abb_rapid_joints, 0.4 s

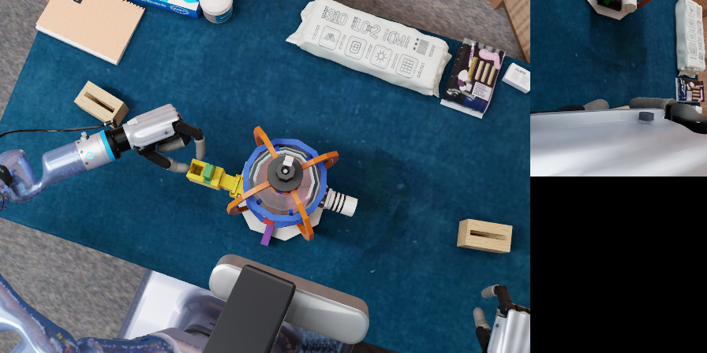R joints 19 -46 -22 -115 -85 105 6, 307 -385 284, 39 52 -76, 88 2 47, 21, tips -23 85 132, -28 125 132, -29 84 76, -47 87 73, -63 88 64. L joints -28 -67 -19 -77 124 59 -69, 372 182 229, -41 -86 -30, 85 -48 21, 21, tips 32 87 132, 37 128 130, 36 85 76, 53 87 71, 71 91 66. Camera 214 -22 1363, 16 6 -99, 35 -94 0
T_ROB_R: MoveAbsJ [18.9,-45.7,-22.0,-115.4,-85.0,105.0,6.4], vmax, fine, tool0;
T_ROB_R: g_MoveTo 21.4;
T_ROB_R: Set_thumb [-22.8,85.1,131.9];
T_ROB_R: Set_index [-27.9,124.7,131.7];
T_ROB_R: Set_middle [-29.4,83.5,76.4];
T_ROB_R: Set_ring [-47.2,86.7,73.0];
T_ROB_R: Set_little [-63.5,88.2,64.2];
T_ROB_L: MoveAbsJ [-28.0,-67.4,-18.7,-77.0,124.0,59.1,-69.4], vmax, fine, tool0;
T_ROB_L: g_MoveTo 20.9;
T_ROB_L: Set_thumb [32.0,87.0,131.9];
T_ROB_L: Set_index [37.2,127.8,130.4];
T_ROB_L: Set_middle [35.9,84.7,76.5];
T_ROB_L: Set_ring [53.0,86.8,71.3];
T_ROB_L: Set_little [70.5,91.1,65.6];

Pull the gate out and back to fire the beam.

T_ROB_R: g_MoveTo 26.2;
T_ROB_R: Set_thumb [-22.8,85.9,131.5];
T_ROB_R: Set_index [-27.8,123.9,131.4];
T_ROB_L: MoveAbsJ [-40.4,-69.0,-15.7,-58.8,136.4,70.4,-74.6], vmax, fine, tool0;
T_ROB_L: g_MoveTo 27.9;
T_ROB_L: Set_thumb [31.9,87.6,131.6];
T_ROB_L: Set_index [37.1,126.9,130.1];
